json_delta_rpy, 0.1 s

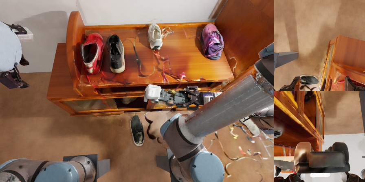R 343 -279 683, 20 95 -23, -98 20 0, 72. L 340 351 991, -1 4 -100, 98 21 0, 87. Camera 66 -3 1420, 41 -5 -91, -7 -100 2

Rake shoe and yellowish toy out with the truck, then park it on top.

{"right": {"position": {"x": -0.7, "y": -1.9, "z": -5.5}, "grip": 0.37}, "left": {"grip": 1.00}}
